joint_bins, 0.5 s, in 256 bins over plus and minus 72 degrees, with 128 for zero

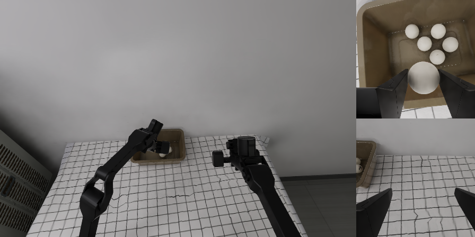R joints 1 70 62 -33 -1 0, 361 -295 238, 75 2 -66, 1 -100 -1, 85. L joints -30 129 121 -58 -14 -17, 481 67 143, 46 1 -89, -16 -98 -9, 37. Camera -43 -55 882, 70 -2 -71, -5 -100 -2

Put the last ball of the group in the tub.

128 128 128 128 128 128 255 135 145 128 146 130 134 101
